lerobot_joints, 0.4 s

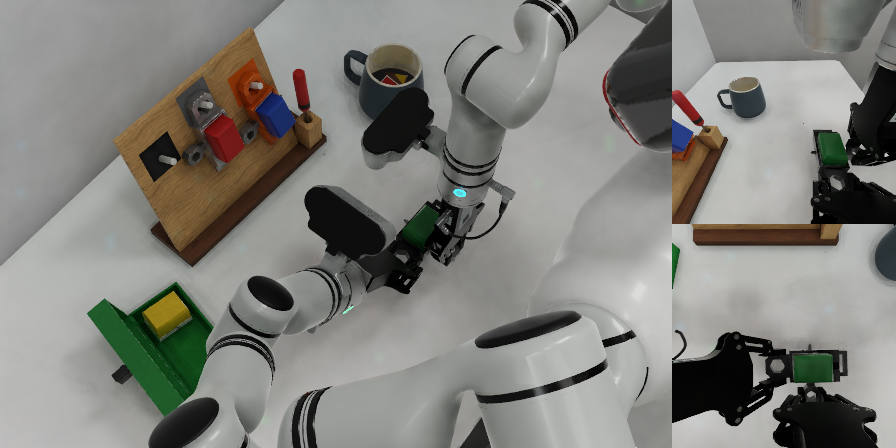R joints 62 109 36 85 56 -81 -99, 225 -36 66, -1 1 -100, 4 -100 -1, 20. L joints -40 -88 -25 -76 56 -28 86, 263 14 68, 3 -70 -71, -100 -5 0, 32. Camera -31 463 1079, 33 -37 -87, -75 -66 0
{"right_j1.pos": 61.9, "right_j2.pos": 109.0, "right_j3.pos": 36.1, "right_j4.pos": 85.0, "right_j5.pos": 56.0, "right_j6.pos": -81.3, "right_j7.pos": -99.3, "right_grip.pos": 32, "left_j1.pos": -39.9, "left_j2.pos": -87.9, "left_j3.pos": -24.7, "left_j4.pos": -75.6, "left_j5.pos": 56.5, "left_j6.pos": -27.8, "left_j7.pos": 86.4, "left_grip.pos": 51}

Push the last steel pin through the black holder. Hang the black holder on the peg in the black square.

{"right_j1.pos": 61.8, "right_j2.pos": 109.0, "right_j3.pos": 35.9, "right_j4.pos": 85.4, "right_j5.pos": 55.7, "right_j6.pos": -81.4, "right_j7.pos": -98.9, "right_grip.pos": 19, "left_j1.pos": -39.9, "left_j2.pos": -87.9, "left_j3.pos": -24.6, "left_j4.pos": -75.6, "left_j5.pos": 56.5, "left_j6.pos": -27.8, "left_j7.pos": 86.4, "left_grip.pos": 32}
